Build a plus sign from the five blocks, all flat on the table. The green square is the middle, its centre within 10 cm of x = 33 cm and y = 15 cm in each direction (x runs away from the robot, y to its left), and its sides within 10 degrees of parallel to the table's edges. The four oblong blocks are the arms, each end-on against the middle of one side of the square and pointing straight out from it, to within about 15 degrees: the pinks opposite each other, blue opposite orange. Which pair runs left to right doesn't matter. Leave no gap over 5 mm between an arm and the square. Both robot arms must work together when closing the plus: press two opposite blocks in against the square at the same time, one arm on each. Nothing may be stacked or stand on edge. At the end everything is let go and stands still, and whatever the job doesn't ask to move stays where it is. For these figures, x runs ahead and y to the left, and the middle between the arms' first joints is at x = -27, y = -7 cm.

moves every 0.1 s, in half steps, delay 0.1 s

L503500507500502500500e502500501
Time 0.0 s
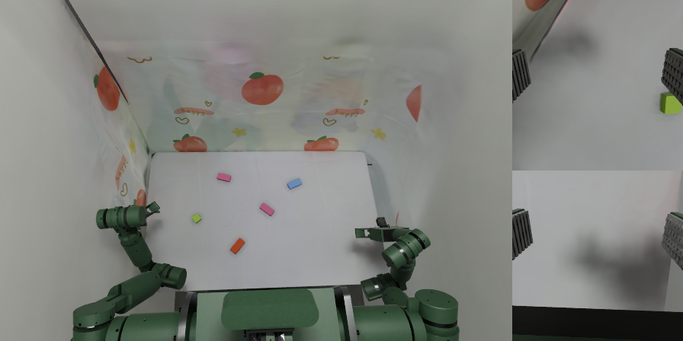C565 R608790319496595531600502504086e618777270 L395789335501596529577481561086e413771281

L515504526501508503500e510496504
L531508552502516504500e517492506
L547512572501524506500e524488510
L563516588502530508500e531484514
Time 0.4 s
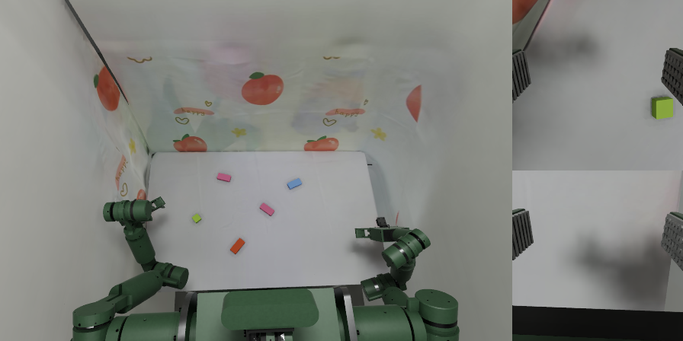C565 R608790319496595531600502504086e618777270 L402791345502595530584483552086e416769282

L580520599504536509500e537482516
L596524604505540510500e540478515
L608528602505544510500e543476515
L620530595507546511500e543474515
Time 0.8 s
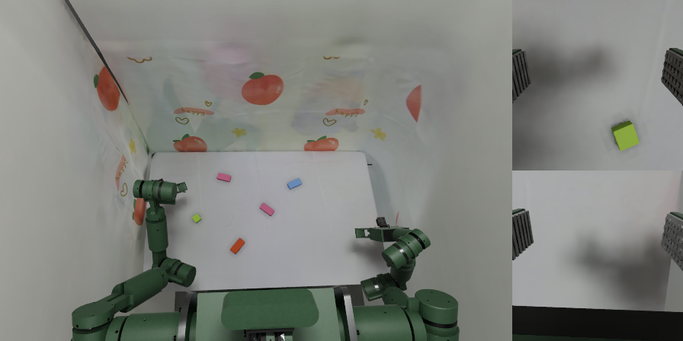C565 R608790319496595531600502504086e618777270 L422796368504594533596488523086e424765286

L626530585508546510500e542474512
L626530573508544510500e540472511
L622526561508540510500e536474510
L611524545508536510500e532476508
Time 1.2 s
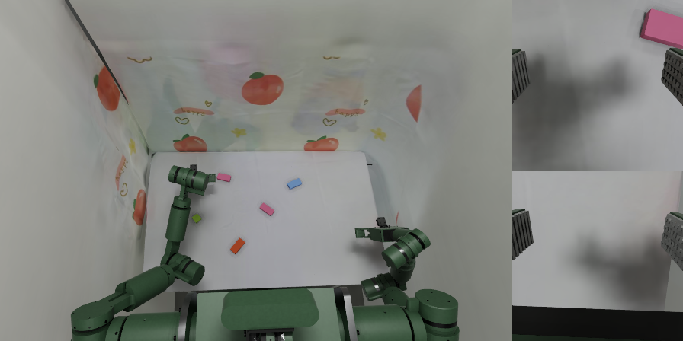C565 R608790319496595531600502504086e618777270 L449802384508593537599495490086e432759288

L593520532507532507500e526480504
L569514522504524505500e518486504
L539506513502512504500e511490502
L514502504e506498499
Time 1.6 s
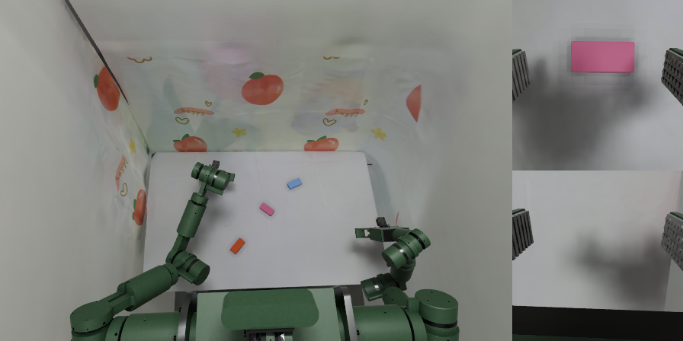C565 R608790319496595531600502504086e618777270 L464806389511592539596500473086e436756289

hold
hold
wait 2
L500510500500500500490
L500520500500500500490
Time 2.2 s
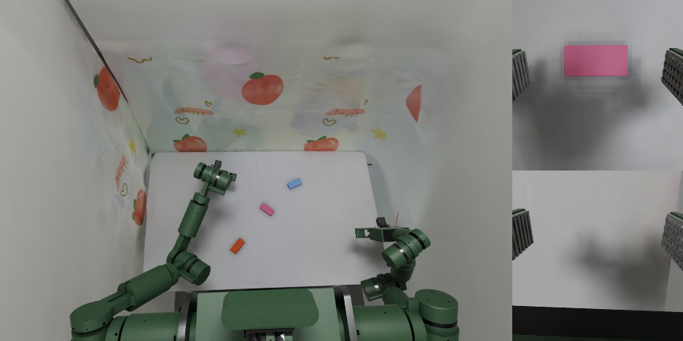C565 R608790319496595531600502504086e618777270 L464806390511591539596500472085e436756289

L498524499500500500492
L500524500e470516503
L500526500e466516505
L496526500
